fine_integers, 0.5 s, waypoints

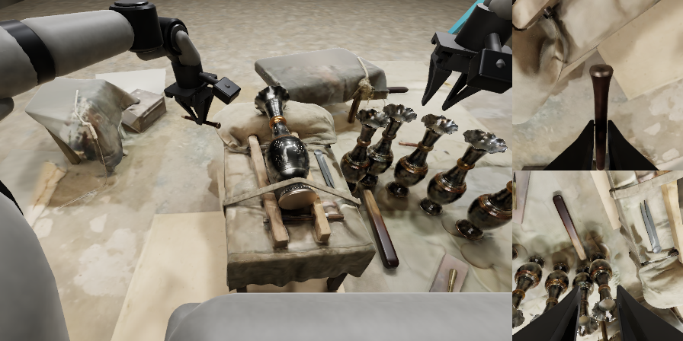R 445 -245 510, 4 9 -100, 34 94 10, 30. L 561 189 395, 0 -5 -100, -88 48 -3, 11. Base. Camera 63 61 732, 70 0 -71, 0 -100 0
44507,-24527,51019,5381,30686,1452,3009,56092,18929,39547,15859,-26831,734,1086,0,0,0

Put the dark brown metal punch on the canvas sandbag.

44489,-24544,50992,5385,30686,1442,3012,61639,18473,40294,21991,-21071,1814,0,0,0,16
